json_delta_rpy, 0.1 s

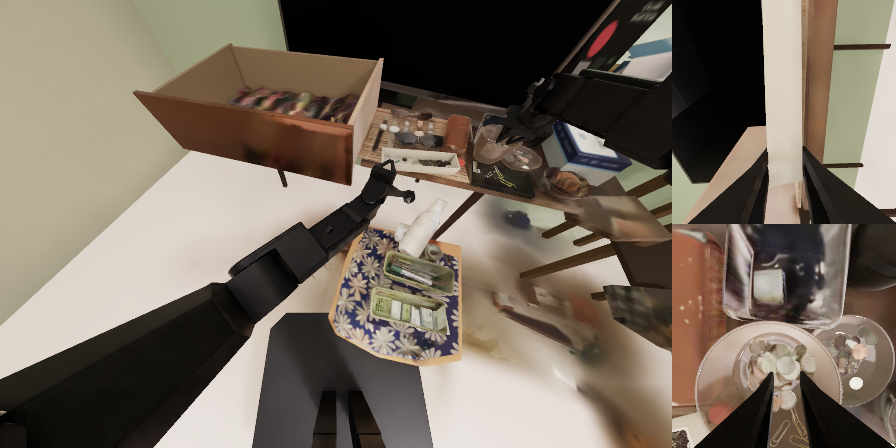R 736 -493 72, 33 -13 -94, -33 -94 1, 25. L 672 -142 22, 89 -46 -1, 0 1 -100, 30. Base. Camera 219 25 437, 51 0 -86, 0 -100 0

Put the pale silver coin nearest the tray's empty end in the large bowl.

{"right": {"position": {"x": 1.2, "y": 3.1, "z": -0.3}, "rotation": {"roll": 0.1, "pitch": 0.0, "yaw": 0.2}}, "left": {"grip": 0.22}}
